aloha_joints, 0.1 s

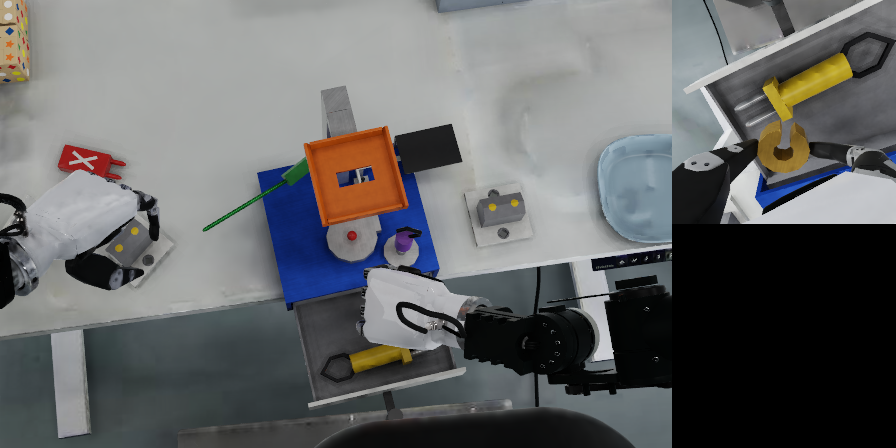R joints 73 -23 -26 97 -128 -2 -15, 299 -52 73, 3 -5 -100, 25 97 -4, 35, tips -15 117 192, -16 178 201, -26 128 150, -48 134 144, -69 139 137. L joints -76 65 15 -102 78 1 -3, 367 222 192, -26 -59 -77, 91 -41 0, 33, tips 57 128 193, 60 184 201, 60 136 146, 80 139 136, 101 145 128. Camera 95 35 1181, 29 -1 -96, -5 -100 0
[-1.319, 1.140, 0.261, -1.773, 1.368, 0.014, -0.055, 0.34, 0.057, 0.128, 0.193, 0.060, 0.184, 0.201, 0.060, 0.136, 0.146, 0.080, 0.139, 0.136, 0.101, 0.145, 0.128, 1.276, -0.393, -0.461, 1.693, -2.235, -0.041, -0.256, 0.36, -0.015, 0.117, 0.192, -0.016, 0.178, 0.201, -0.026, 0.128, 0.150, -0.048, 0.134, 0.144, -0.069, 0.139, 0.137]

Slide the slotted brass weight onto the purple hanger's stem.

[-1.319, 1.140, 0.261, -1.773, 1.368, 0.014, -0.055, 0.38, 0.057, 0.129, 0.192, 0.060, 0.184, 0.201, 0.060, 0.136, 0.146, 0.080, 0.139, 0.136, 0.101, 0.145, 0.128, 1.278, -0.417, -0.466, 1.739, -2.235, -0.022, -0.288, 0.18, -0.015, 0.117, 0.192, -0.016, 0.178, 0.201, -0.026, 0.128, 0.150, -0.048, 0.134, 0.144, -0.069, 0.139, 0.137]
